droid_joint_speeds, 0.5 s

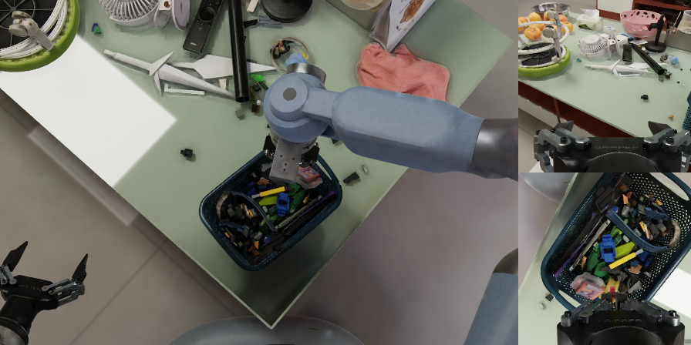R joints 30 61 -79 95 -5 6 -69, 436 -65 134, -1 0 -100, 28 96 0, 6. L joints 112 -78 -73 -136 -19 34 40, 292 333 206, 78 -22 -59, -25 -97 3, 103. Camera 127 4 1285, 25 -1 -97, -5 -100 0

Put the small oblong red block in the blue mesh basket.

[-0.05, 0.00, -0.09, 0.03, -0.06, -0.07, 0.10, 1.00, 0.00, 0.00, 0.00, 0.00, 0.00, 0.00, 0.00, 0.00]
